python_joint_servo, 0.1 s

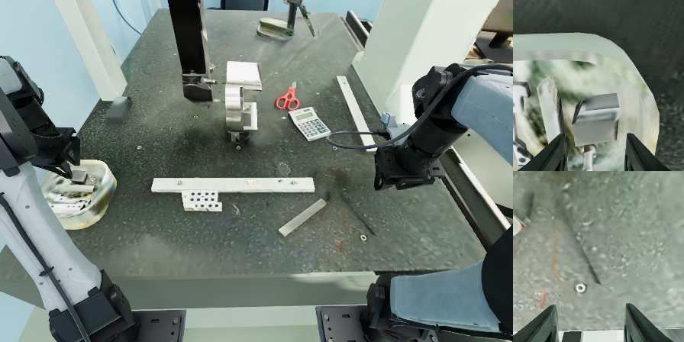R joints -14 76 62 -68 -2 -14, 236 -284 140, 14 0 -99, 0 -100 0, 43. L joints 31 123 101 -69 0 -55, 350 444 66, -1 -1 -100, 100 -5 -1, 40. Camera -84 5 559, 65 -3 -76, -3 -100 2
right.servo_j([-0.248, 1.325, 1.083, -1.191, -0.034, -0.251])
right.gripper.move(0.043)
left.servo_j([0.549, 2.150, 1.764, -1.199, 0.008, -0.967])
left.gripper.move(0.040)

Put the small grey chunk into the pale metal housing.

right.gripper.move(0.042)
left.servo_j([0.496, 1.971, 1.758, -1.322, -0.078, -1.022])
left.gripper.move(0.039)
